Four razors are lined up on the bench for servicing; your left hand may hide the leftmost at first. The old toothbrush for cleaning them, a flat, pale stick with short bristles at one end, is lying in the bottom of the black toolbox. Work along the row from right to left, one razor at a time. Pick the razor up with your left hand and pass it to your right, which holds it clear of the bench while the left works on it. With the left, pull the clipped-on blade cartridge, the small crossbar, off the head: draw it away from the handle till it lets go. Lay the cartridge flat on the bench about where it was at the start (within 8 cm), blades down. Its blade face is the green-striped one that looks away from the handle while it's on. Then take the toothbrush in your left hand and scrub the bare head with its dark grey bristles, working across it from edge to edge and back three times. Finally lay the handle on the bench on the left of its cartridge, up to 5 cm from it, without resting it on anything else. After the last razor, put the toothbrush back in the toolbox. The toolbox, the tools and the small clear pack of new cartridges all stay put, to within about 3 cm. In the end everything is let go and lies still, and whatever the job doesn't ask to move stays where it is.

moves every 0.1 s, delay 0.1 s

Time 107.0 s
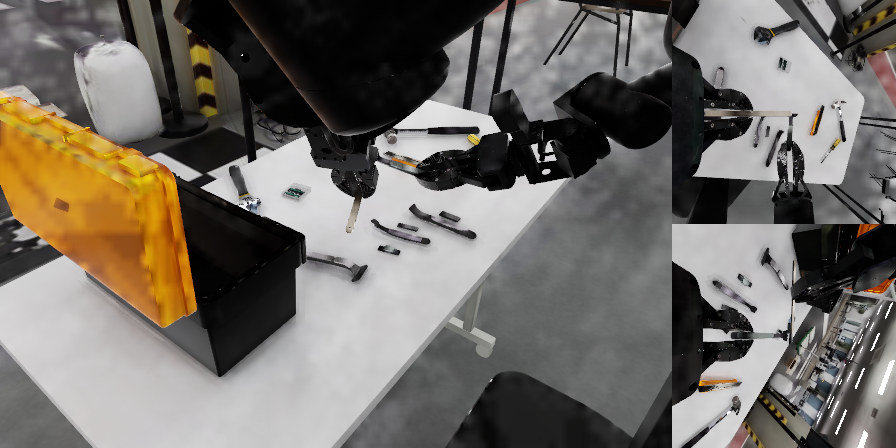C534 R536609452418540541524460588014e661540447 L511604431521583551596494471012e501515324

L506492519
L505491519499500501500
L502494513
L499499502498500500500
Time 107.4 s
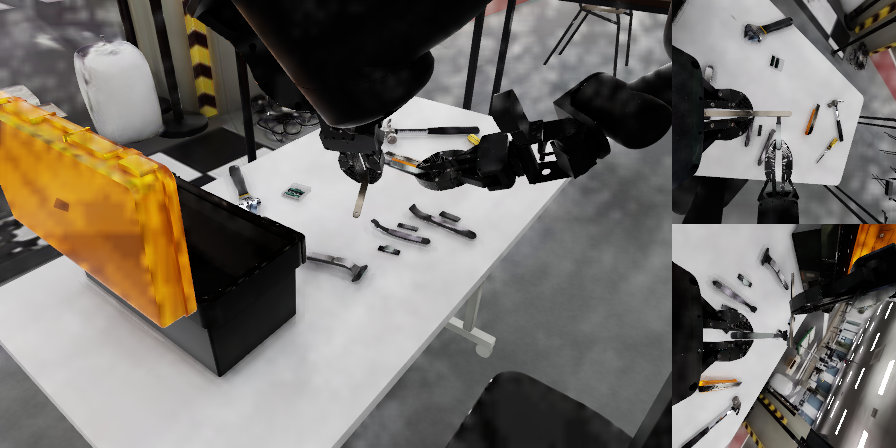C534 R536609452418540541524460588013e661540447 L513601438521585549596494471012e500517330

L497504492
L495509483e504501488
L494512476498500501500e505501483
L497511479
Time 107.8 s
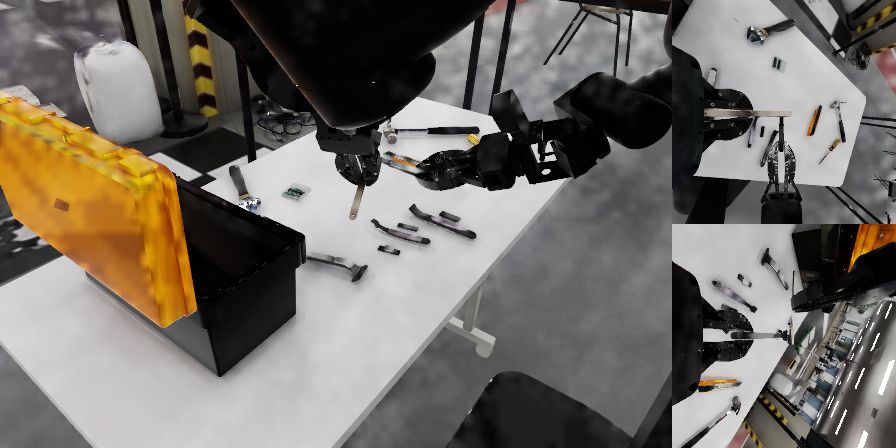C534 R536608452418540541524460588013e661540447 L511602435520585548596494471012e501517329

L498508485498500500500
L501502496
L504498505498500500500
L507494515498501500500
